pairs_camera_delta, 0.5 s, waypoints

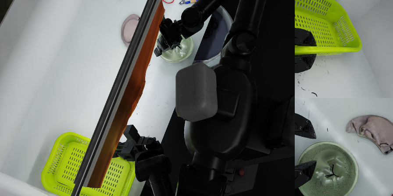R 79 -212 1647, -6 15 99, 86 -49 13, 51. L -184 221 1575, -85 6 52, 33 -70 64, 11. Camera 1669, 0 -23 -97

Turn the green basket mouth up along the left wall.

R: position x=+0 y=+0 z=+0 grip=+1 | L: position x=-2 y=+9 z=+17 rotation rx=-2.3 ry=-0.9 rz=+0.5 grip=-11
